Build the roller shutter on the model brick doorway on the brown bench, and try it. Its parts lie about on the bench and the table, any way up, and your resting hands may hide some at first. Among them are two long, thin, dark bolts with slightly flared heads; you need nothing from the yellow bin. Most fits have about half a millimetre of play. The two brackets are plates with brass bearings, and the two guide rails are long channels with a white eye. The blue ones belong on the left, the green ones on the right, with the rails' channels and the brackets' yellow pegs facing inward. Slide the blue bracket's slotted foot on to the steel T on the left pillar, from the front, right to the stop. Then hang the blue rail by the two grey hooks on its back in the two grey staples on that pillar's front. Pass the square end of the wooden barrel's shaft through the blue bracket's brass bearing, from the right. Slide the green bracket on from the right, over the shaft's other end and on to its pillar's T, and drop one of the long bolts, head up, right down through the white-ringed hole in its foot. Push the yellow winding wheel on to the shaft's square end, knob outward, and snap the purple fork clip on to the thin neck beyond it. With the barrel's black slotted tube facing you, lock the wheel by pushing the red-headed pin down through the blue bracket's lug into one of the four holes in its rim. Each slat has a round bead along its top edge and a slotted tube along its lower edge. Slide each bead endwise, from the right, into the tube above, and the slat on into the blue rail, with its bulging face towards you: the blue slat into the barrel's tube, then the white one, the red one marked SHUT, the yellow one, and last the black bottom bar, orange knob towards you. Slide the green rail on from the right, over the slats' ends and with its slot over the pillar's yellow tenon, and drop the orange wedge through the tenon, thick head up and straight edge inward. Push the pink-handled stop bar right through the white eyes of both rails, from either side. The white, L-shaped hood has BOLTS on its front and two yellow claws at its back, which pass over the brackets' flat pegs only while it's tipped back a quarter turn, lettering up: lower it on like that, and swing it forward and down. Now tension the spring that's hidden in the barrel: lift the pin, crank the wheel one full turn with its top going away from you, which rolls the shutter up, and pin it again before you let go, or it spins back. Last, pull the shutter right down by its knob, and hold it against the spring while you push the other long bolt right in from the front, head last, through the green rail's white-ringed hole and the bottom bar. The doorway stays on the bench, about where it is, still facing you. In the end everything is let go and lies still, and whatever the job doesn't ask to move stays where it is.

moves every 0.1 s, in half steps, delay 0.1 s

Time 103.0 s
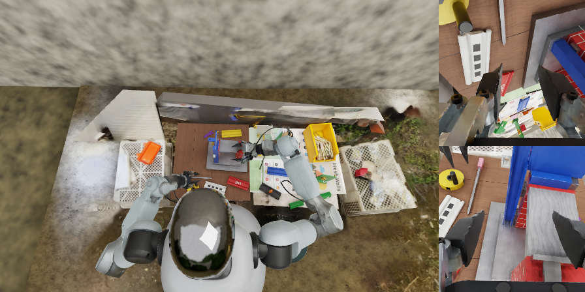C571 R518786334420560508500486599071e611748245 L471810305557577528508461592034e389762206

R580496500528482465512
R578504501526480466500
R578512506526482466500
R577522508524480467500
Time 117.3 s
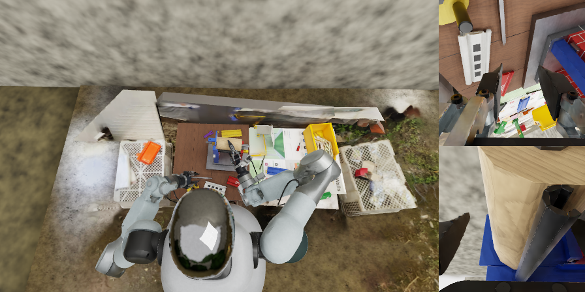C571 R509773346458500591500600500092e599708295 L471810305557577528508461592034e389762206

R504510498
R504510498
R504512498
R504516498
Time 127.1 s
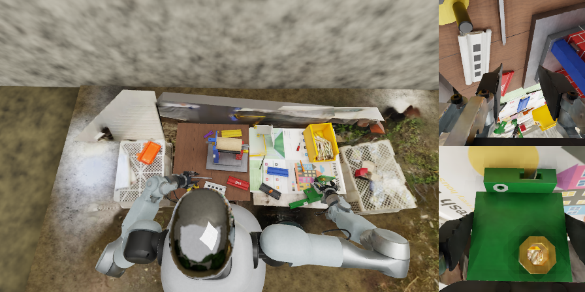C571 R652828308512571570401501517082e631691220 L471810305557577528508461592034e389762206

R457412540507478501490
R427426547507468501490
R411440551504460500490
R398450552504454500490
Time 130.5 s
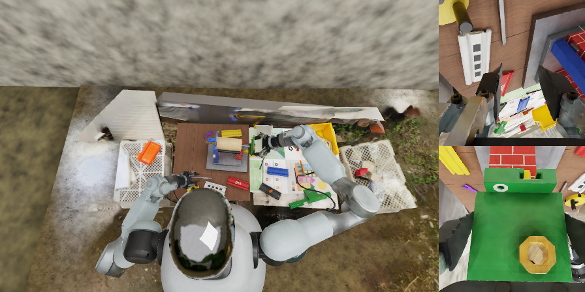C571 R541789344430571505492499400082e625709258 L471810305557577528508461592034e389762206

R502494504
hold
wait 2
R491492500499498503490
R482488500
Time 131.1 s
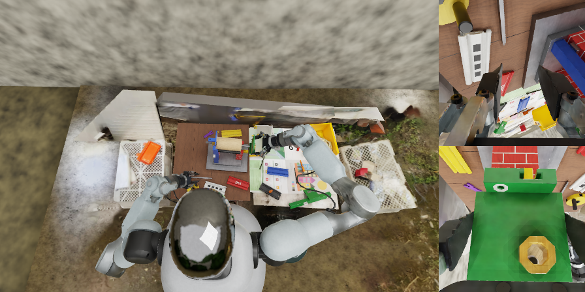C571 R541788344430571505492499400082e625709258 L471810305557577528508461592034e389762206

R485492501
R485494501
R483496501
R485496501
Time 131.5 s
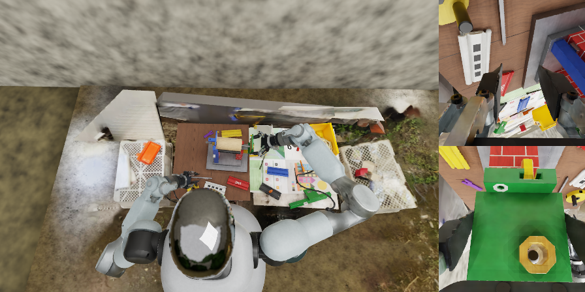C571 R539787344429571505492499400082e625709259 L471810305557577528508461592034e389762206

R487496500501500502490
R487496501
R487496501
R486492502500500504490
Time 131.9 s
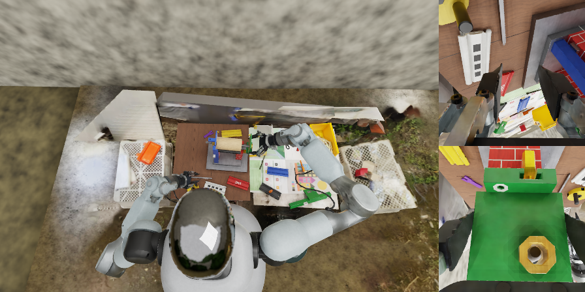C571 R537786344429570505492499400082e625709259 L471810305557577528508461592034e389762206

R485486505501500506490
R491490504
R495496503
R496498500
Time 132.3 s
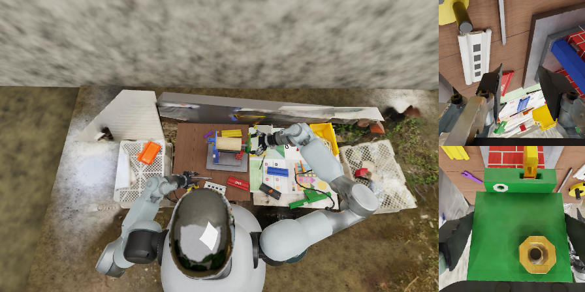C571 R535785345428569506491499400082e625709259 L471810305557577528508461592034e389762206

R496498500
R496498500
R496498500
R496498500
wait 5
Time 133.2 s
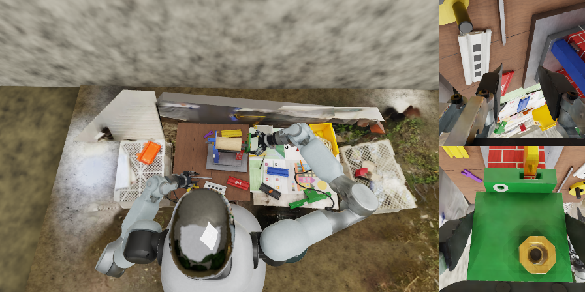C571 R535784345427569506492499400082e624710260 L471810305557577528508461592034e389762206

hold
R497500499
R494500501
R492500502
R493500499
R496502500
hold
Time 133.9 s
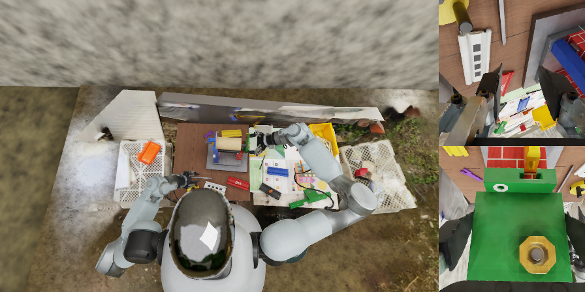C571 R533785345427568506492499400082e624710260 L471810305557577528508461592034e389762206

R497502499499500503490
R497504499
R494502501
R492500502501500502490
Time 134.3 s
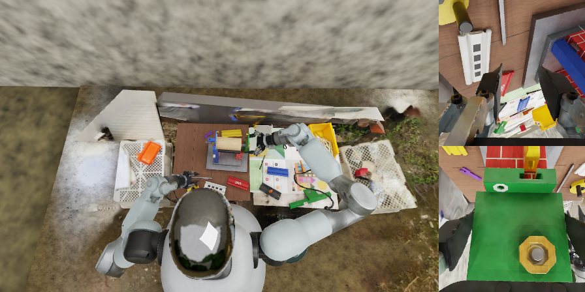C571 R533785345427568506492499400082e624710260 L471810305557577528508461592034e389762206

R489498501
R491498500499498503490
R494498501
R496498500
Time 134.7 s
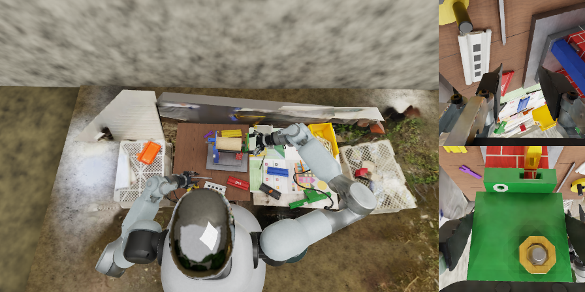C571 R532785345426567505492499400082e624710261 L471810305557577528508461592034e389762206

R496498500
R496498500
R496500500
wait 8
R489498501
R483498501502500504490
R483498501
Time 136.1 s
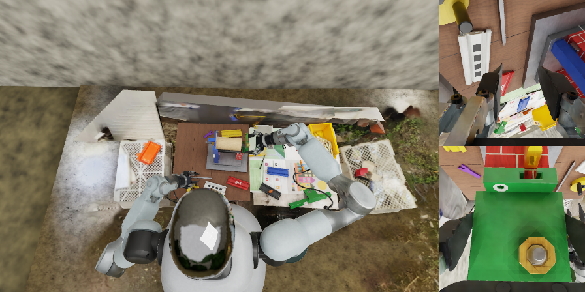C571 R531785345426567505492499400082e624711261 L471810305557577528508461592034e389762206

R480500500
R481500502
R478498501499500503490
R475498503
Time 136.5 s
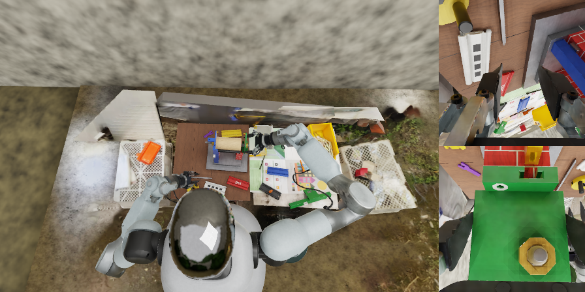C571 R531785345425566506492499400082e624711261 L471810305557577528508461592034e389762206

R470498503502500504490
R469498504
R474498501
R500500500500500500490
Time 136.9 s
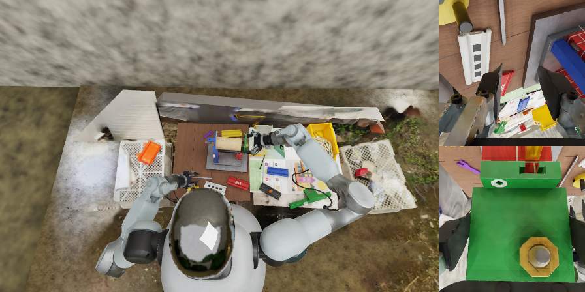C571 R529785346425565506491499400082e623711261 L471810305557577528508461592034e389762206

R500500500
R508500498
R508500498
R508498498500500509490
R509498500500500520490
R509498500500500513490
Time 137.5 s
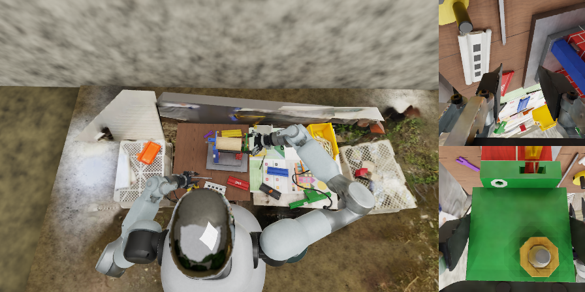C571 R529785346421562506491499400082e623712261 L471810305557577528508461592034e389762206

R507500501
R506500499
R506500499
R506500499
R506500499
R506500499
R506500499
R504500500
R504500500
R504500500
R504500500
R504500500
R504500500
R504500500
R504500500
R504500500
R504500500
R504500500
R504500500
R504500500
R504500500
R504500500
R504500500
R504500500
R504500500
R504500500
R504500500
R503500501
R500498500
R496498502
R495498503
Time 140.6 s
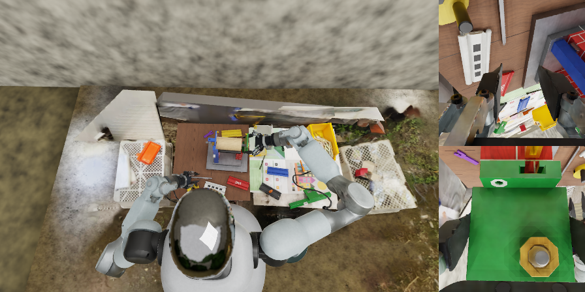C571 R529784345419558506492498400082e623713260 L471810305557577528508461592034e389762206

R492498502
R490498502
R490498502
R492498502
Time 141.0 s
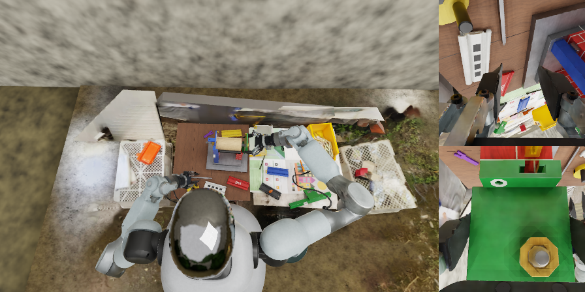C571 R529784346419559506491498400082e623713261 L471810305557577528508461592034e389762206

R492498502
R492498502
R492498502
R492498502
R495498503
R495498503
R496500502
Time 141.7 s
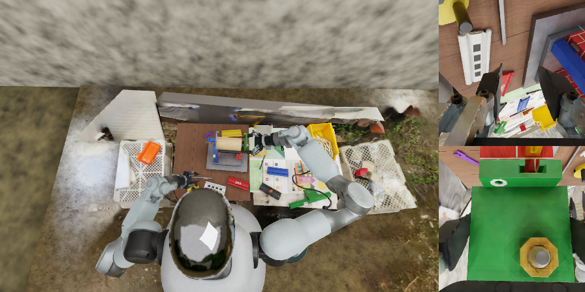C571 R529784346419559506491498400082e623713261 L471810305557577528508461592034e389762206

R496500502
R496498502
R496498502
R496500502
hold
R496498502
R496498502
hold
R501500502
R504500500
R504498500500500500514
R504498500500502500509
R504500500500502500507
R508508498
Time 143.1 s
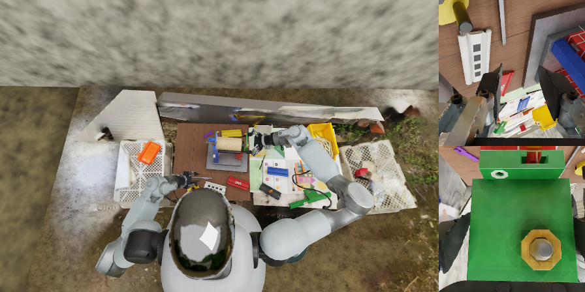C571 R528783346419558506491498400089e623713261 L471810305557577528508461592034e389762206

R510510498
R510510498
R510510498
R523508498
R538506496
R553508495
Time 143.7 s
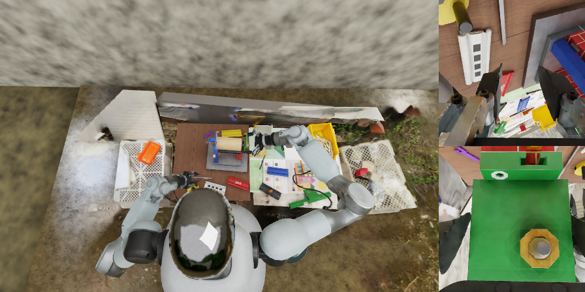C571 R529783346419558506491498400090e624712260 L471810305557577528508461592034e389762206

R559508494
R556520496501500484460
R548528495502498471460
R523520493500498482462
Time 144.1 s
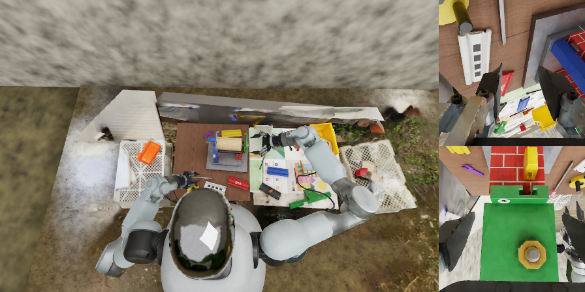C571 R540785345423564506491500400073e625710257 L471810305557577528508461592034e389762206

R509516496500500496480
R508524494499500498492
R508526494
R503522496
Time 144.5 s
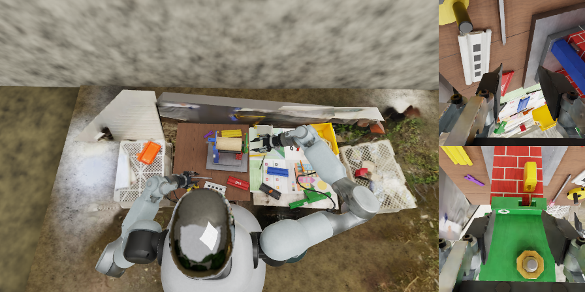C571 R541787345426567506492501400045e625710257 L471810305557577528508461592034e389762206

R499518498
R495512498
R492510497
R489510496
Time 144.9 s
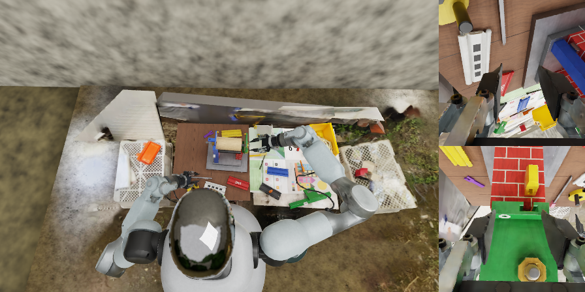C571 R540789345426567507492501400045e625710258 L471810305557577528508461592034e389762206

R487510495
R493510494
R489510496
R485510496
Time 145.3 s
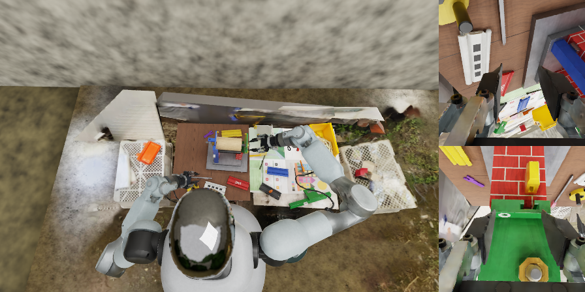C571 R539789345426567507492501400045e625711259 L471810305557577528508461592034e389762206

R483510497
R479510497
R474510497
R471510496
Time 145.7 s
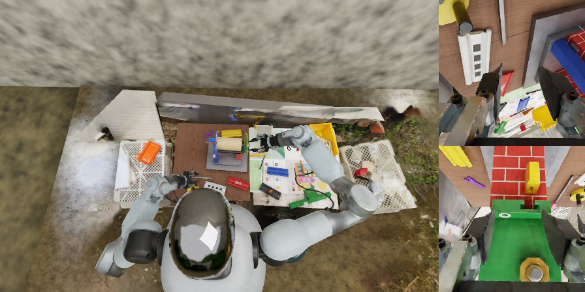C571 R539789345427568507491500400046e625711259 L471810305557577528508461592034e389762206

R471510496
R500500500500500500500
R500500500500500500500
R505508502
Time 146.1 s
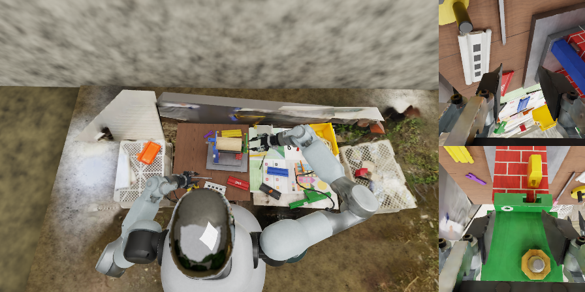C571 R538787346426567508491501400045e625710258 L471810305557577528508461592034e389762206

R509508496
R511510495
R509510496
R509510496
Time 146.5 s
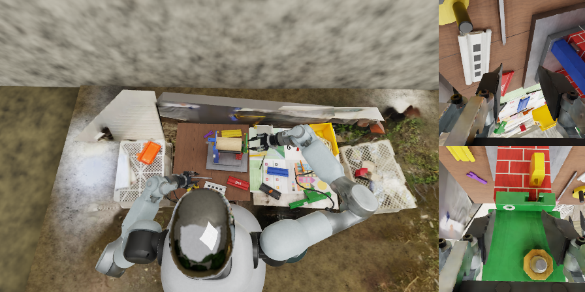C571 R538787347426567508491502400045e625710258 L471810305557577528508461592034e389762206

R505510491
R500510487496500497500
R495506485495498498500
R492506484
R489504492
